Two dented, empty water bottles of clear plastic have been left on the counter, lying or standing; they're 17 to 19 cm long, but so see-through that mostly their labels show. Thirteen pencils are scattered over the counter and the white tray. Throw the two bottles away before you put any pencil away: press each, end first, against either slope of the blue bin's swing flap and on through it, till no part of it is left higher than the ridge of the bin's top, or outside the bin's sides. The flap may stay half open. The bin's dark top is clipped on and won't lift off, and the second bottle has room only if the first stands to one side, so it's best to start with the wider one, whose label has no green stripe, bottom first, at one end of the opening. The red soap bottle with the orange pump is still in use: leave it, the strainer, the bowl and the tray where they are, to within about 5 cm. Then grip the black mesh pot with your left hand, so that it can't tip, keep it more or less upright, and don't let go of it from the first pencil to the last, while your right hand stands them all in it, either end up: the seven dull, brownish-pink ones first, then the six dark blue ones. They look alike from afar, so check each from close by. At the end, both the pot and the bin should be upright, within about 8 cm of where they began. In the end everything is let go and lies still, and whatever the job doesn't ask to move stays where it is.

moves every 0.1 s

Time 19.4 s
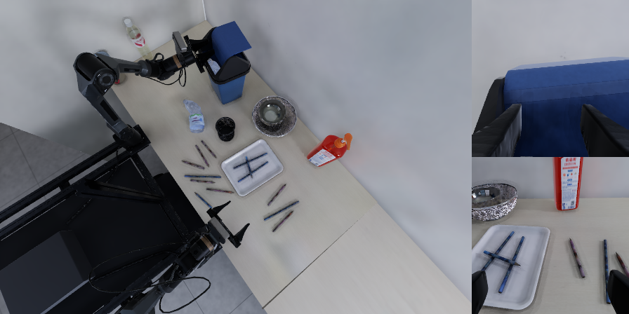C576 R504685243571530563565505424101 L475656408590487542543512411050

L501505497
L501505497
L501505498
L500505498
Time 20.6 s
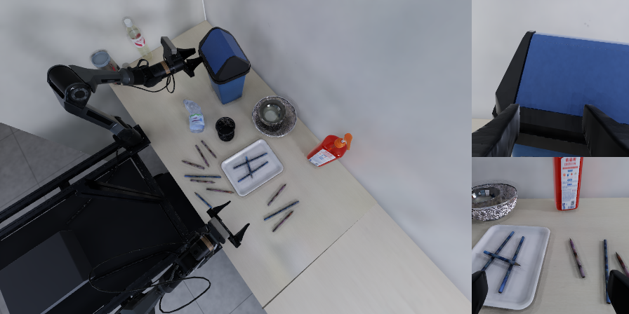C576 R504685243571530563565505424101 L461663402581513557559491419051

L474523490475489503500
L475523490476489502500
L477523490476489502500
L478523490476488502500
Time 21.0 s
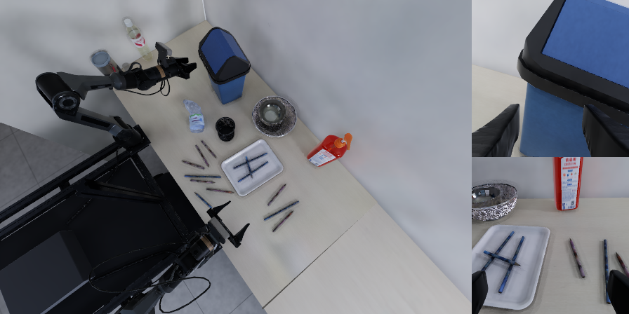C576 R504685243571530563565505424101 L453670399572532561569475432051

L480523491476488502500
L481523491476488501500
L482523492476488501500
L483521492477488501500
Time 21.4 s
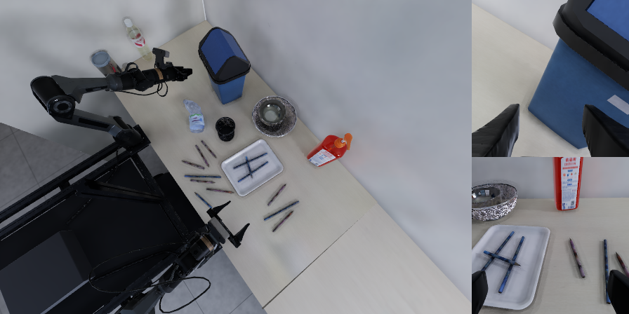C576 R504685243571530563565505424101 L446679396562551560579461452051

L484520492477488501500
L486518493478488502500
L488516494478488501500
L489515494478488501500
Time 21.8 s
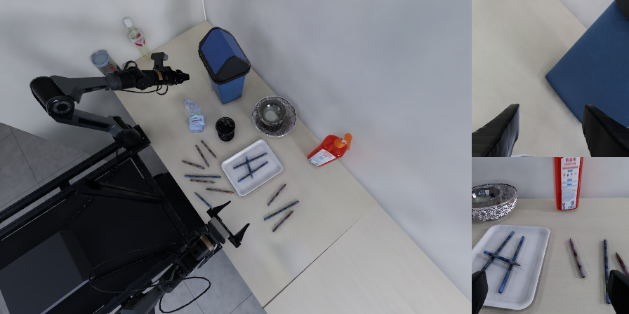C576 R504685243571530563565505424101 L441687393552567553585455474051

L490516494478489502500
L490518496478488503500
L490517497478487503500
L490517497478485502500
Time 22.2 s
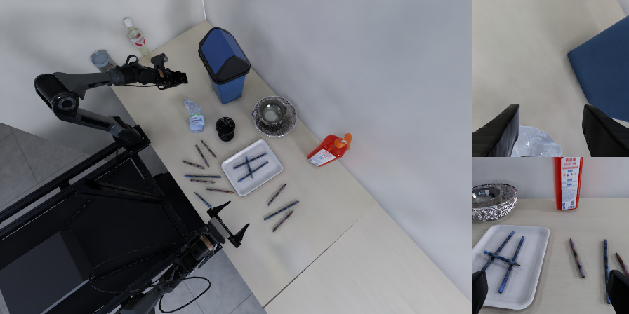C576 R504685243571530563565505424101 L437693391542581541589455497051

L491516497478485502500
L492515497478485502500
L493514497478485503500
L493514497478485503500
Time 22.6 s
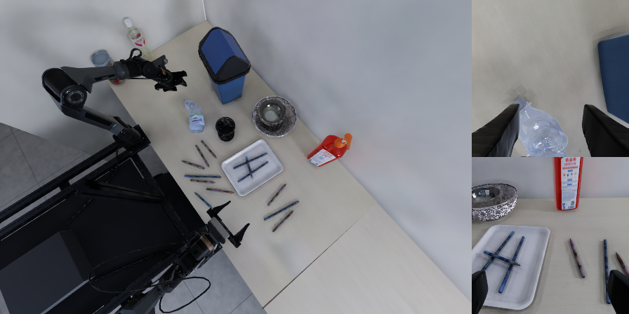C576 R504685243571530563565505424101 L434699390533591526590461521051

L493513497478485503500
L494513497478486502500
L495512497478486502500
L496511497479486502500
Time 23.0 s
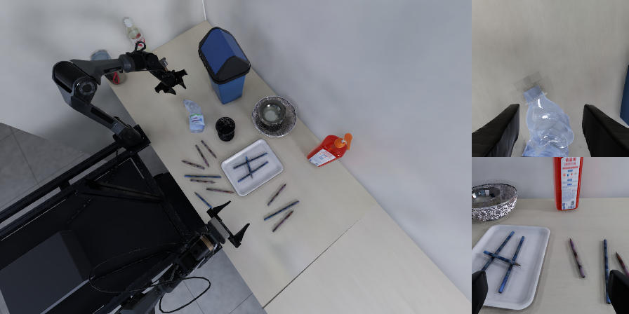C576 R504685243571530563565505424101 L432704388527596508586472543051

L498507498485490502500
L498506499486491502500
L499505499486491501500
L499505499486491501500
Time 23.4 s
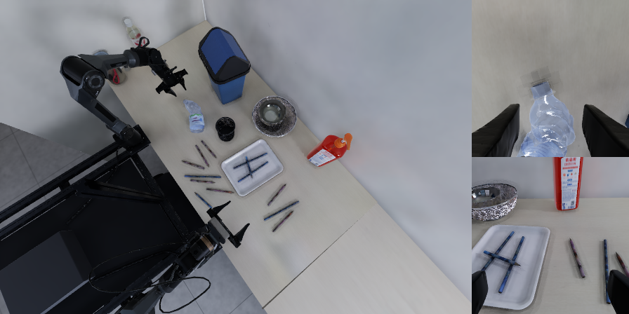C576 R504685243571530563565505424101 L432707388524597495582482555051

L499505498484490501500
L499506499482489502500
L500504499486491501500
L500502499488492501500
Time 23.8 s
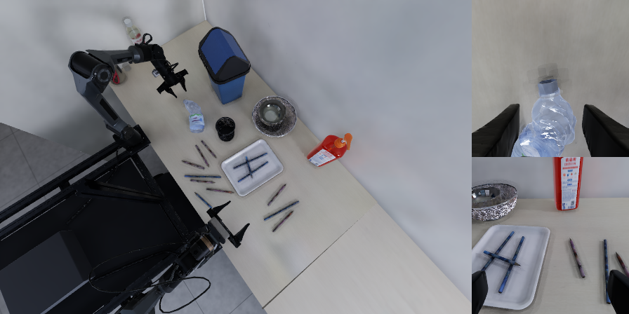C576 R504685243571530563565505424101 L431709387523596482577494564051

L500501499490494501500
L500499500493495500500
L500498500496497500500
L500498501498498500500
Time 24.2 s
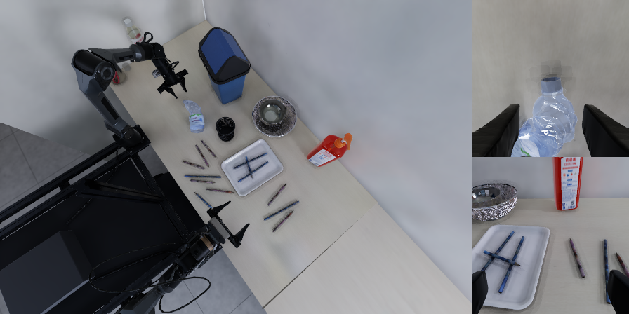C576 R504685243571530563565505424101 L431710387523594477574498567051

L500498501
L500498501
hold
hold
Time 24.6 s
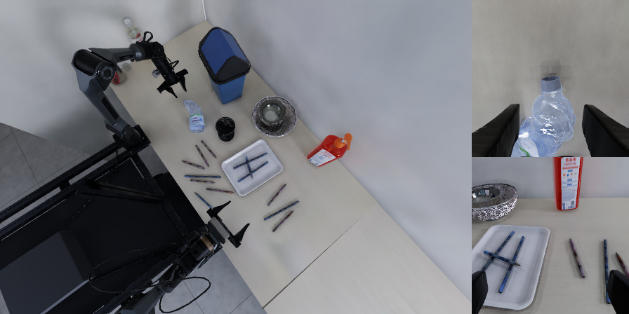C576 R504685243571530563565505424101 L431709387524594476573499568051

hold
hold
hold
L500507500499500498500
L501513500499500496500
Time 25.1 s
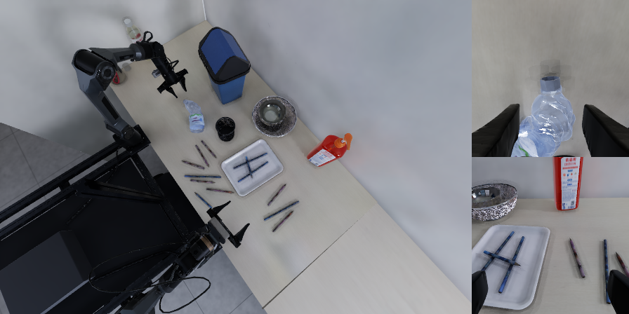C576 R504685243571530563565505424101 L431710387525594475573499569051

L503524498499501494500
L503533497499502493500
L505536496500502495500
L507534495501501497500
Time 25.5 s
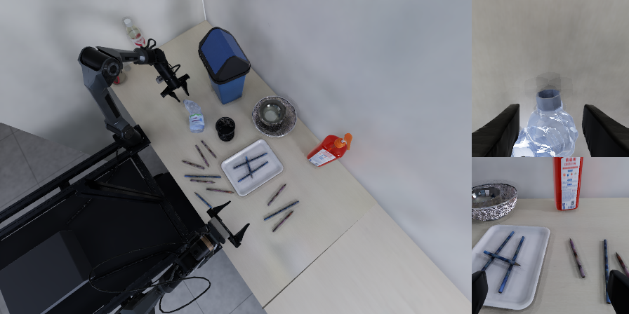C576 R504685243571530563565505424101 L433719386531591472573496568051

L507528494
L506523495
L504516495
L503511496
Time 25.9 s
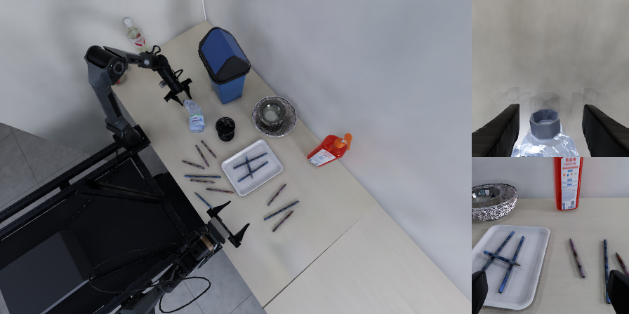C576 R504685243571530563565505424101 L435725385532591473572495569051

L501507496
L500506496
L500505496
L500504496
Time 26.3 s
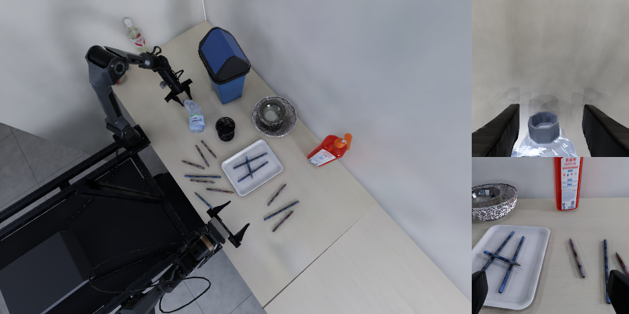C576 R504685243571530563565505424101 L435726385532591473572495569051

L499504496501502500460
L499504496501502500460
L499503497501502500462
L500501499500501500478
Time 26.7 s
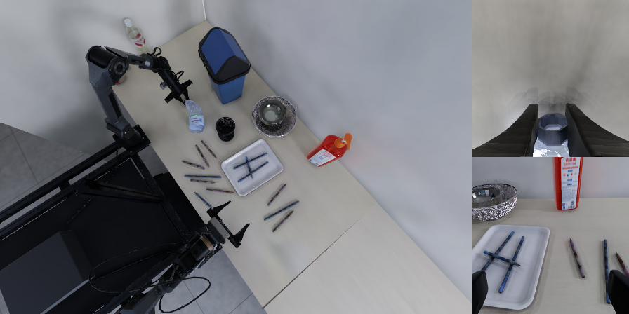C576 R504685243571530563565505424101 L435726384532591473573495568022

L500501499500501500478
L499501499500501500478
L499497499503502501490
L499492499506503501490
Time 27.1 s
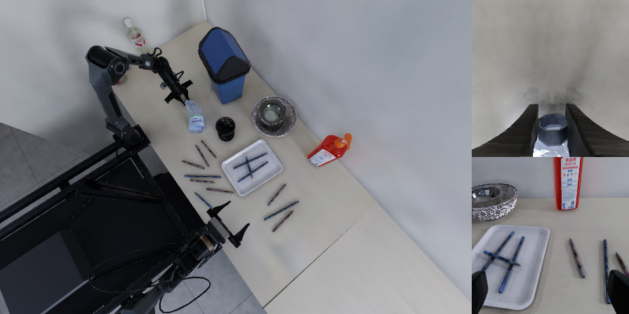C576 R504685243571530563565505424101 L435726384532591474573494568022

L499481498512505501490
L500471498517508501490
L500465497520509501490
L500462496522510500490
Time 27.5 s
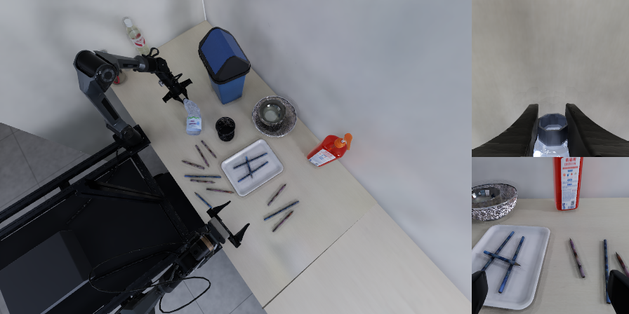C576 R504685243571530563565505424101 L436718382529595487580483557022

L500461495522509498490
L501461496523509497490
L502461496523509496490
L502460496524508495490
